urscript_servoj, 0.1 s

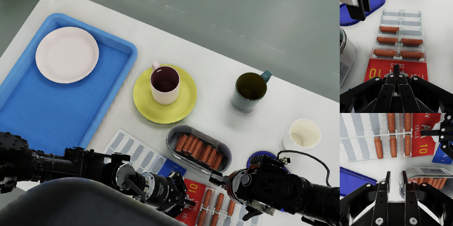R joints 83 -7 -40 85 -17 -1 -26, 289 -102 82, 10 14 -98, -6 99 14, 24. L joints -26 6 -9 -68 -25 13 11, 217 -31 18, 15 -69 -71, -98 -21 0, 0. Camera 112 -23 1000, 30 14 -95, 42 -91 0
servoj([1.4513, -0.1221, -0.7054, 1.4876, -0.2968, -0.0258, -0.4525]) # right
rq_move(186) # right
servoj([-0.4473, 0.1061, -0.1652, -1.1909, -0.4405, 0.2265, 0.1868]) # left
rq_move(255) # left

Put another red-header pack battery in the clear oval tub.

servoj([1.3937, -0.1424, -0.7830, 1.4774, -0.3745, 0.0285, -0.3956]) # right
